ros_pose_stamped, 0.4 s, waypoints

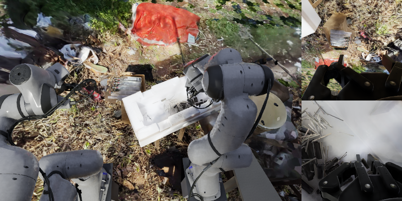R 512 -323 24, 26 27 -93, 91 -39 14, 23. L 350 353 350, 45 -2 -89, 4 100 0, 89. Camera -197 -28 1084, 53 -1 -85, -7 -100 -2
right_pose: {position: {x: 0.5119, y: -0.3233, z: 0.0243}, orientation: {x: -0.813, y: -0.551, z: -0.185, w: 0.040}}
right_gripper: {position: 0.0234}
left_pose: {position: {x: 0.3497, y: 0.3525, z: 0.3500}, orientation: {x: 0.019, y: 0.972, z: -0.003, w: 0.234}}
left_gripper: {position: 0.0888}

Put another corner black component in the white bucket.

right_pose: {position: {x: 0.5153, y: -0.3234, z: 0.0166}, orientation: {x: -0.812, y: -0.552, z: -0.185, w: 0.038}}
right_gripper: {position: 0.0232}
